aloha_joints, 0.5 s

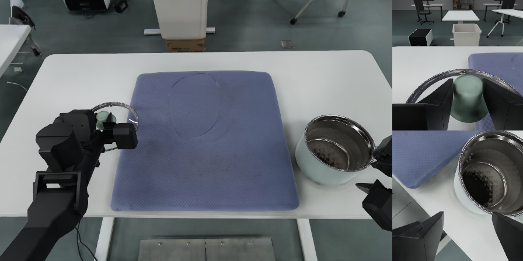R joints -23 83 90 -77 -23 -67, 299 -307 145, 44 24 -87, 71 -69 16, 53. L joints 2 81 50 16 0 0, 450 263 136, 97 2 -25, 2 -100 0, 27. Camera 88 17 612, 56 3 -83, 2 -100 -3
[0.034, 1.405, 0.873, 0.273, 0.007, 0.005, 0.31, -0.408, 1.446, 1.563, -1.352, -0.403, -1.178, 0.61]

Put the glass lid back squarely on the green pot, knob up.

[-0.290, 1.411, 0.965, 0.176, -0.025, -0.002, 0.00, -0.629, 1.100, 1.351, -1.217, -0.408, -0.697, 1.00]
